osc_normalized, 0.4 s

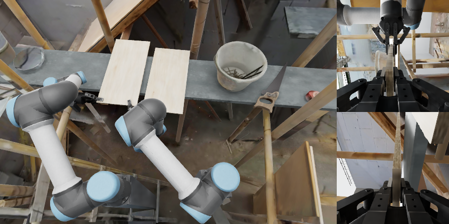R 494 193 20, 97 23 4, 4 -1 -100, 9. L 532 374 21, -19 -98 0, 5 -1 -100, 10. Camera -110 -27 1049, 45 -1 -89, -7 -100 -2

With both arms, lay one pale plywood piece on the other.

[-0.046, -0.074, 0.046, -0.006, -0.012, -0.012, 0.99, -0.037, -0.078, 0.050, 0.000, 0.003, -0.012, 1.00]
